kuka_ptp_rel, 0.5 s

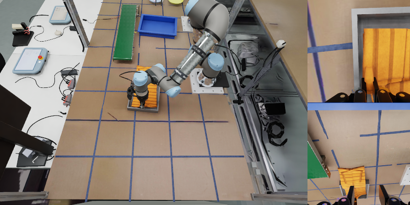R joints 81 -107 112 -90 -53 85, 394 -132 330, 0 62 -79, -100 6 5, 40. L joints -50 -111 -110 -49 92 45, 502 631 56, 0 0 -100, -9 -100 0, 12. Camera 469 1155 1027, -4 -49 -87, -100 1 4

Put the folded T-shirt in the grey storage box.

R: GRIP(39.2)
L: PTP_REL {A1 -0.15, A2 0.02, A3 0.57, A4 -0.97, A5 0.27, A6 -0.17}
L: GRIP(33.3)
